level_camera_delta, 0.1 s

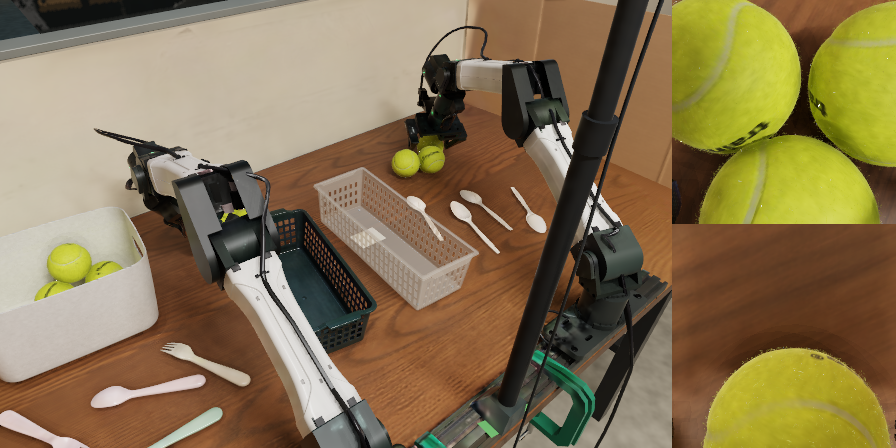R 237 620 1150, -12 91 39, 98 4 21, 92. L -230 617 800, 28 79 55, 87 3 -49, 91. Camera 655, 0 60 80, 100 -1 0

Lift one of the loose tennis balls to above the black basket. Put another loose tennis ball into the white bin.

R501502501 L500505498499499500501
